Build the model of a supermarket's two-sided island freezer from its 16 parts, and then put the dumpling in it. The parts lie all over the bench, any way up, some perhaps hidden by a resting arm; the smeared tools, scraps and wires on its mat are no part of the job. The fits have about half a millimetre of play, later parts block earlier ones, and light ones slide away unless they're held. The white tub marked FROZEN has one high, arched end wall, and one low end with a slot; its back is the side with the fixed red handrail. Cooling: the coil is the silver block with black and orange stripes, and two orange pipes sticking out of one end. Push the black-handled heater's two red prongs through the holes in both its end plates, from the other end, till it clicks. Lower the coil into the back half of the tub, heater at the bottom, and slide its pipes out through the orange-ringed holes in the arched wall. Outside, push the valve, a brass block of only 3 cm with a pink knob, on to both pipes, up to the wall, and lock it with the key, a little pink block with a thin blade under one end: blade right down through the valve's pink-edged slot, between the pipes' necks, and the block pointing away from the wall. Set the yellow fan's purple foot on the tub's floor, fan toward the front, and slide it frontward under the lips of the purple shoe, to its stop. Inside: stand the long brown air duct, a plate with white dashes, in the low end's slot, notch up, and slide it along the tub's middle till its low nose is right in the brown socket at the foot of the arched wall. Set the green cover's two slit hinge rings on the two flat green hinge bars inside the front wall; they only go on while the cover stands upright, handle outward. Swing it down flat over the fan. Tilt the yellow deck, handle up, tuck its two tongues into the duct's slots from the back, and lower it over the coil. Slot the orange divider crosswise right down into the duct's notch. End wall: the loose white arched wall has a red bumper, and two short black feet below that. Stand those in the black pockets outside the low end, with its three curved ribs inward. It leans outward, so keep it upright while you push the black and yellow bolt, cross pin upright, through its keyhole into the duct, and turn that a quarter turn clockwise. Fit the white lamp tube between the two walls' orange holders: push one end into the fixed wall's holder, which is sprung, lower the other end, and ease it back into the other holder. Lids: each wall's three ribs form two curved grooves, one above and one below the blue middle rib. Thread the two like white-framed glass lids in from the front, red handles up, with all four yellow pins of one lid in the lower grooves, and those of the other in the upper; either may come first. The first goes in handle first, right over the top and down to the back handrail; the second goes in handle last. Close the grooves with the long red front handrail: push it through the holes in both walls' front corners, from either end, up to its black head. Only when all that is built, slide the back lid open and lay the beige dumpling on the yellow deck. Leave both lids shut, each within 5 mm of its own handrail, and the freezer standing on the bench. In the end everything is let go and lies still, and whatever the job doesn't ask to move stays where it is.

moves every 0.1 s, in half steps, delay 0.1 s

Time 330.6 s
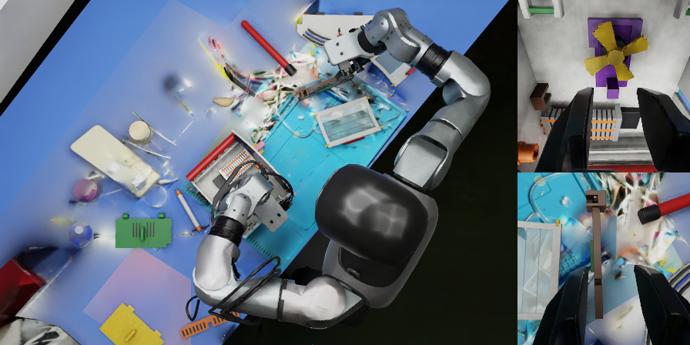C580 R550777360453586479465504594031e602734334 L499792292488599508428497431031e488728251

R503502483492496498500 L492492510505498504500
R503502483493498497500 L491492511505498504500
R506504484493498497500 L492492510505498504500
R506502484494496499500 L492492510505498504500
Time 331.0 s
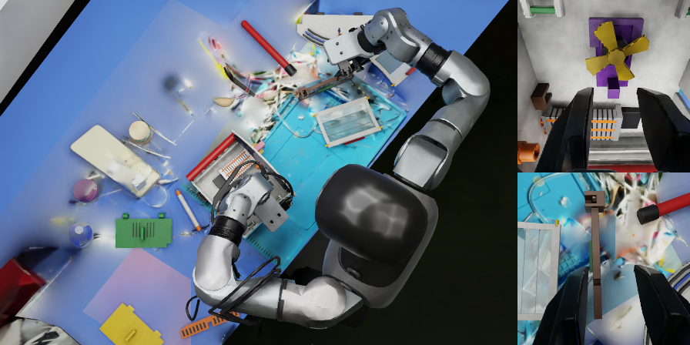C580 R550777360454586479465504594031e601734334 L499792292488599508428497431031e488728251

R506502484493496500500 L492492510505498504500
R504502485493496500500 L491492511505498504500
R504502485493496500500 L491492511505498504500
R504502485493496500500 L493494507
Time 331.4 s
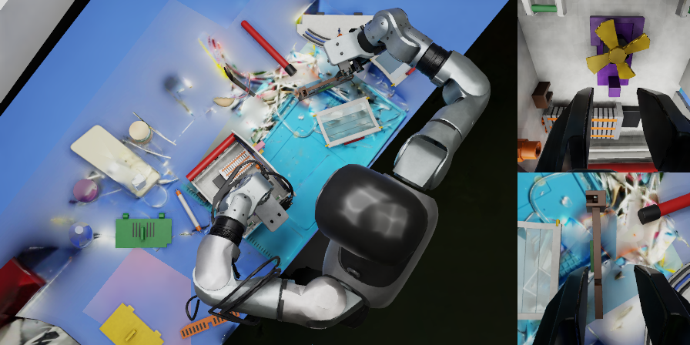C580 R550777360454586479465504594031e601734334 L499792293487599509428497431031e488728251

R504502485493496500500 L493494507
R504502485493498500500 L494494506
R503502483494498499500 L494494506
R503502483493496500500 L494494506
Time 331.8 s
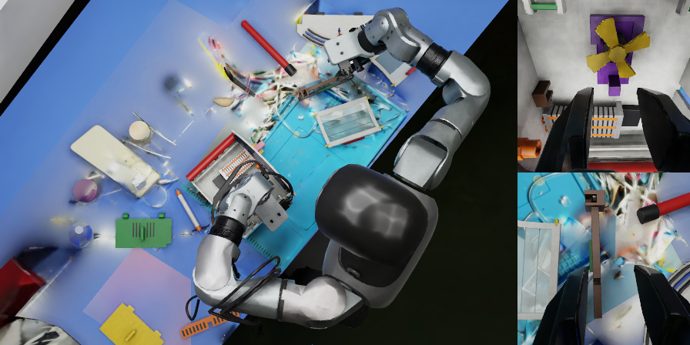C580 R550777360453586479465504594031e601734334 L499792293487599509428497431031e488728251

R505502482493496500500 L493496507
R506502484492496498500 L493496507
R504502485492498498500 L493496507
R504502485493498500500 L494496506
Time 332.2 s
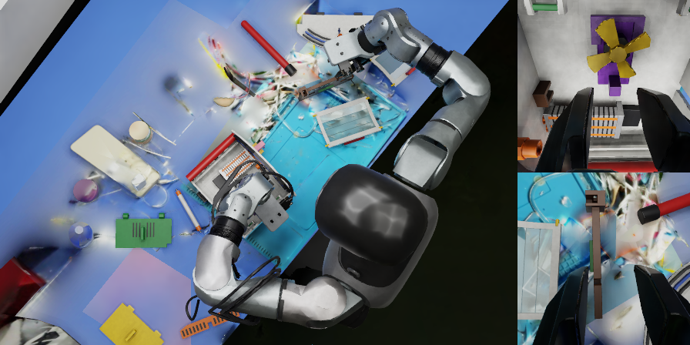C580 R550777360454586479465504594031e602734334 L499791293487599509428497431031e488728251

R506504484492498498500 L494494506
R505502482493496500500 L494496506
R505502482493496500500 L494496506
R503502483493496500500 L495496503
R503502483493496500500 L496496505
R505502482493496500500 L496496505
R505502482493496500500 L496496505
R503502483492496498500 L498498504
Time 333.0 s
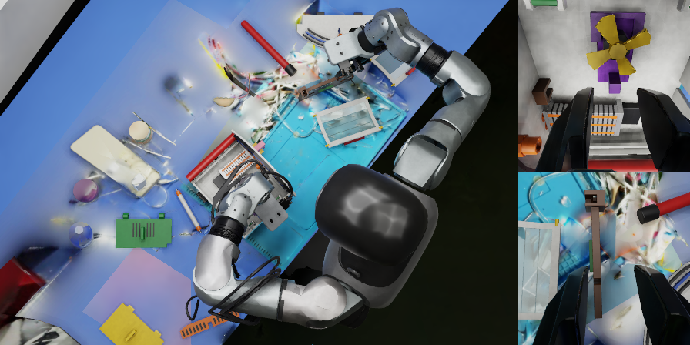C580 R550777360454586479465504594031e601734334 L499791293487599510428497431031e488728251

R503502483492496498500 L496498505
R505504482492496498500 L495498503
R508504483492498498500 L497498502
R506504484493498500500 L498496504
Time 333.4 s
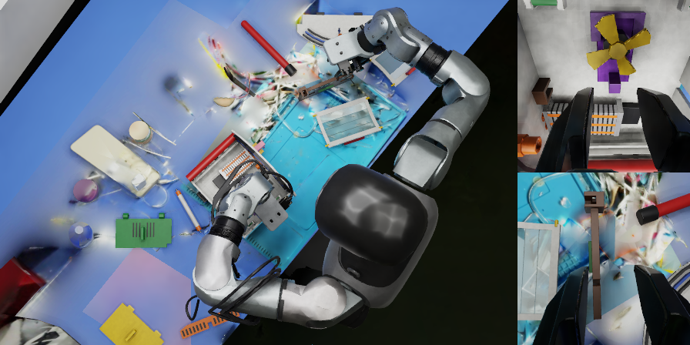C580 R550776360453586479465504594031e601734334 L499791293487599510428497431031e488728251

R506502484493496500500 L495498503
R503502483493496500500 L497498502
R504502485494496499500 L497498502
R503502491494498499500 L495498503
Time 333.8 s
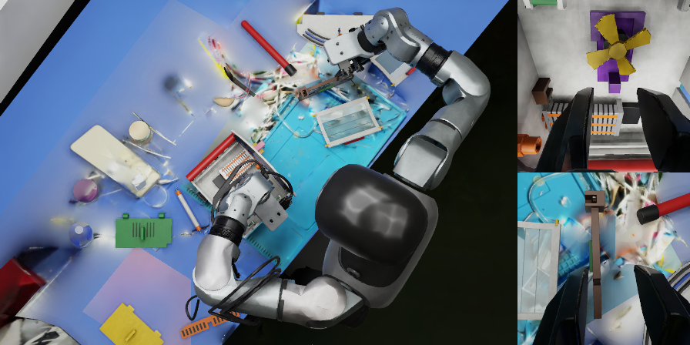C580 R550776360453586479465504594031e601734334 L499791293487599510428497431031e488728251

R503502491496498498500 L495498503
R505502489 L495498503
R506502487 L497496502
R504502485494498499500 L497496502
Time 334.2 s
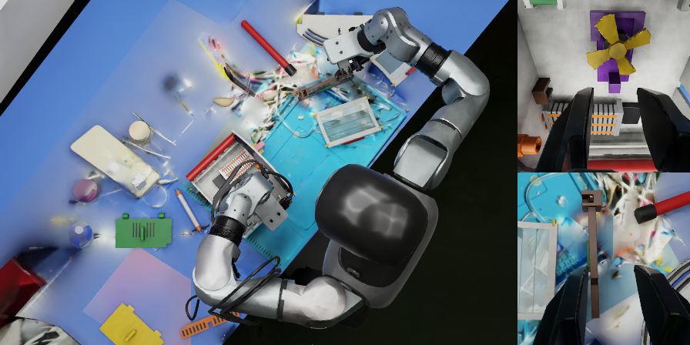C580 R550776360453586480465503594031e601734334 L499791293487599510428497431031e488728251

R506502487494498499500 L497498502
R506502487494496499500 L498498504
R506502487493496500500 L498498504
R506502487493496500500 L497498502
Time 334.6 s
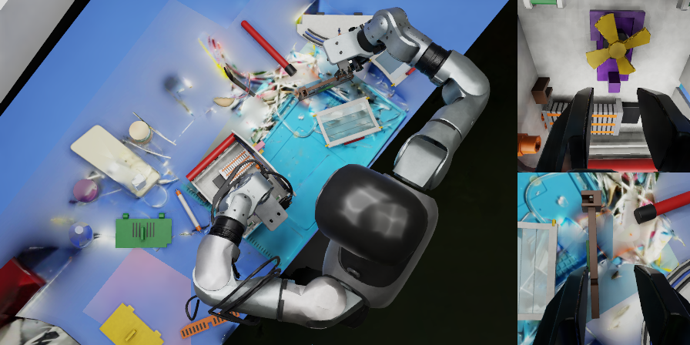C580 R550776360453586480466503594031e601734334 L499791293486599510428497431031e488728251

R504502485494498499500 L498498504
R504502485494498499500 L498498504
R503502483494496499500 L497498502
R504502485493496500500 L498498504
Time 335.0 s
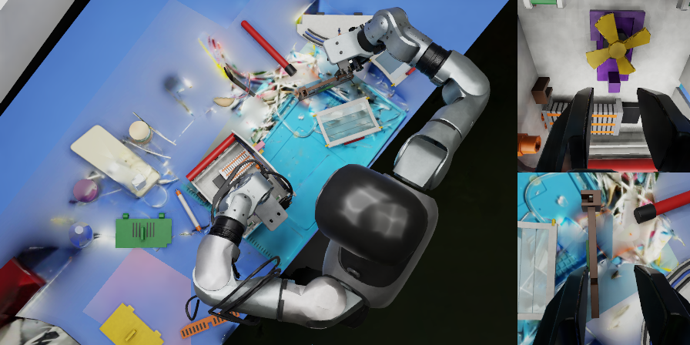C580 R550776360453586480466503594031e601734334 L499791293486599510428497431031e488728251

R504502485493496500500 L498498504
R504502485493496500500 L497498502
R504502485493498500500 L499498503
R504502485494498499500 L498498504
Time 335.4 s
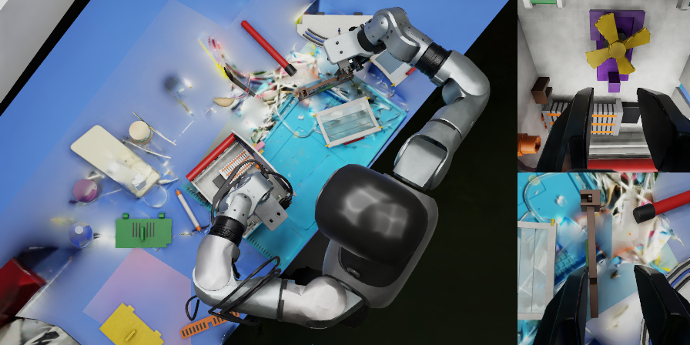C580 R550776361453586480466503594031e601734334 L499791293486599510428497431031e488728251

R504502485493496500500 L498498504
R504502485493496500500 L498498504
R504504485493496500500
R503504483493496500500
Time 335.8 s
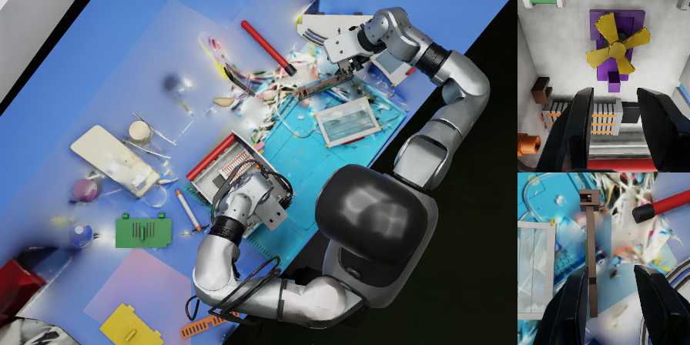C580 R550776361453586481466503594031e601734334 L499791293486599510428497431031e488728251

R503504483492498498500
R506514479492496498500
R505526475489496498500
R503526476490496499500
R503528476489496498500
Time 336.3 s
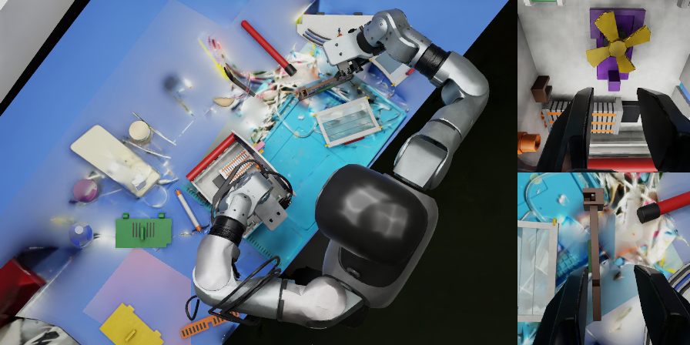C580 R550778360454586479465504594031e601735334 L499791293486599510428497430031e488728251

R502528474489494498500
R502528474489494498500
R504528473490496499500
R505526475490496499500
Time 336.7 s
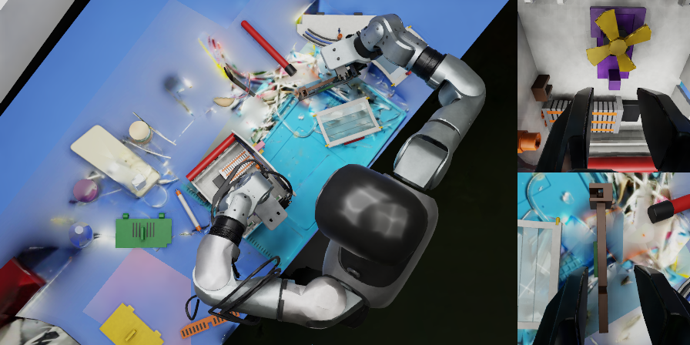C580 R549783358454586477464507593031e600737334 L499791293486599510428497430031e488728251

R503524476490496499500e502502499
R504522478490496499500e502500499
R501518476490496499500
R496514476491496501500
